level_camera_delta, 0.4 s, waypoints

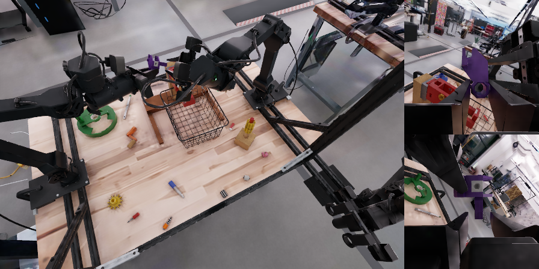R -97 408 479, -84 18 52, 22 -76 62, 25. L -147 410 458, 71 11 69, 69 -33 -65, 19. Camera 774, 1 87 50, 100 -1 0

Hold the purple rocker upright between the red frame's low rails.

R520499486497497497501 L500500500500500500481
